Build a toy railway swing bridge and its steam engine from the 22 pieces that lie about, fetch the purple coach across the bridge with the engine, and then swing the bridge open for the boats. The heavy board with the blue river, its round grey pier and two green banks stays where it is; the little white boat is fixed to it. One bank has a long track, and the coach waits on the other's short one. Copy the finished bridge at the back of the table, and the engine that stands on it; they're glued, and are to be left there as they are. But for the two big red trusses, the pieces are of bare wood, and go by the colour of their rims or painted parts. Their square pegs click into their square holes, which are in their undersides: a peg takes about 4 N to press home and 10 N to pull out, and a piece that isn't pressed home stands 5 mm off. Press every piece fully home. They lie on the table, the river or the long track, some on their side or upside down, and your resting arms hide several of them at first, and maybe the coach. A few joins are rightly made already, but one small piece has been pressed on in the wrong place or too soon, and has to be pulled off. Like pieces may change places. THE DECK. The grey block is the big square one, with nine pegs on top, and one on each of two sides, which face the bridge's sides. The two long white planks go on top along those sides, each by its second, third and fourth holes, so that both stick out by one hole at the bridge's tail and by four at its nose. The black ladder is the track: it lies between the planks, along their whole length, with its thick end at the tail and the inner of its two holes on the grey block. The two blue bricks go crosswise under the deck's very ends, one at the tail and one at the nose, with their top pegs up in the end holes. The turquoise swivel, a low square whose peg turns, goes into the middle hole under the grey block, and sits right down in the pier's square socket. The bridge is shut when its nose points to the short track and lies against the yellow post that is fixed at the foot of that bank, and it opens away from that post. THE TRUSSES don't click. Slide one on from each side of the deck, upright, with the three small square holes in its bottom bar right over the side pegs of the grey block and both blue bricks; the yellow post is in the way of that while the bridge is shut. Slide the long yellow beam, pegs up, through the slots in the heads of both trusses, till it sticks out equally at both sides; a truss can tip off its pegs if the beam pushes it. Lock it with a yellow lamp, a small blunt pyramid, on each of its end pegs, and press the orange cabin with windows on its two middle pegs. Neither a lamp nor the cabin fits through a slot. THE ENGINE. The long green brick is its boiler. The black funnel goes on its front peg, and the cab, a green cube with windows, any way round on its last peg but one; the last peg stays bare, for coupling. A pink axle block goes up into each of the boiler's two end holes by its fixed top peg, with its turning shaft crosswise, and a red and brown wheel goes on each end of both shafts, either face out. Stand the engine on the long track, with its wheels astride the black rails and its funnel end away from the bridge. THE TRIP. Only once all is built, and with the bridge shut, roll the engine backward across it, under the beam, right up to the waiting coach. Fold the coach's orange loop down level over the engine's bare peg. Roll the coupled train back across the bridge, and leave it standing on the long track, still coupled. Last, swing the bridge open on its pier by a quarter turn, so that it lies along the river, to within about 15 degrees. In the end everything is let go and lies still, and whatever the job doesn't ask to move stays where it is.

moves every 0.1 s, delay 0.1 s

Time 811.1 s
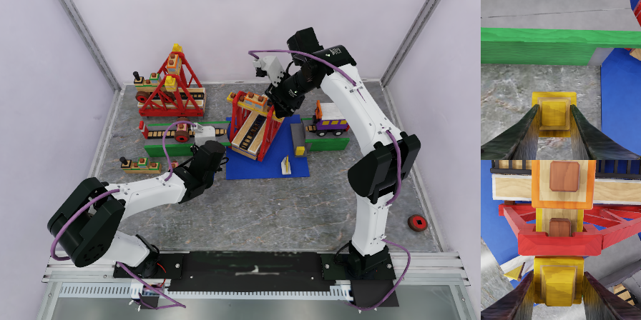C561 R527656380449582526546500589031 L474687367499548588600498503019

L508436513493511504490
L508440512493512504490
L510439514494513504490
L512440517494514504490
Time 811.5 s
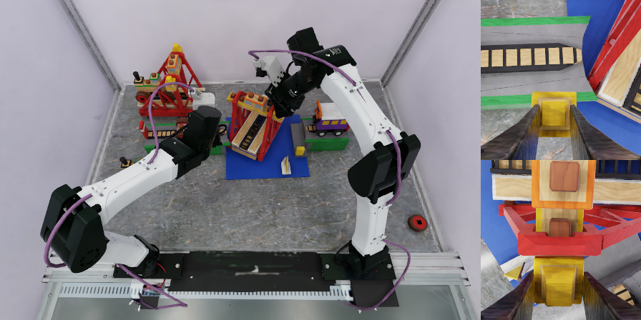C561 R527656380449582526546500589031 L477663375506548588600497495019

L514444521493516504490
L515447523493518504490
L518450527495520504490
L522452530496523504490
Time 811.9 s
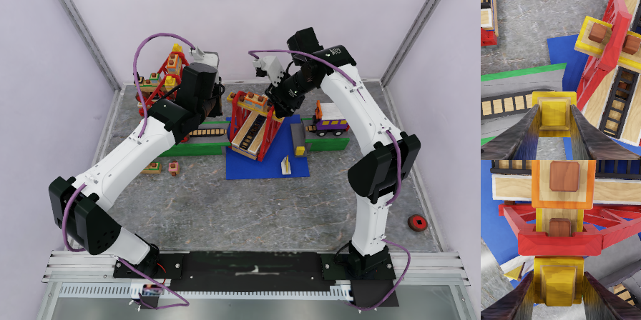C561 R527656380449582526546500589031 L482642385516549586599498483019

L524469531498524504490
L524486529499523504490
L521501522499521504490
L518502514499517502490
